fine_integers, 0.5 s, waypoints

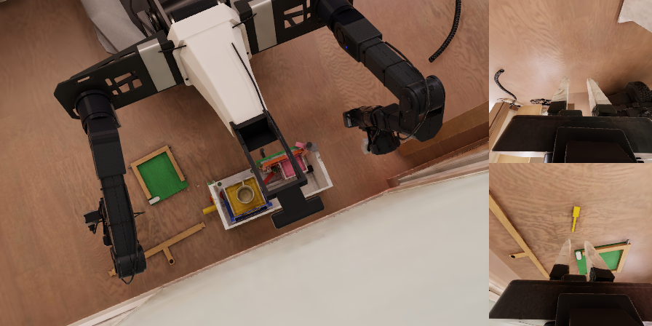R 123 -446 81, -3 -2 -100, -99 17 3, 23. L 166 327 219, -28 2 -96, -22 -98 4, 29. Camera 328 -115 1494, -13 6 -99, 42 91 0
12311,-44560,8105,20008,-23716,-31,2271,16629,32661,21879,30786,-3485,-4367,2863

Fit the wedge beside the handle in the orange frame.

12074,-46624,5995,19363,-24491,207,2282,16637,32655,21883,30786,-3481,-4366,2874
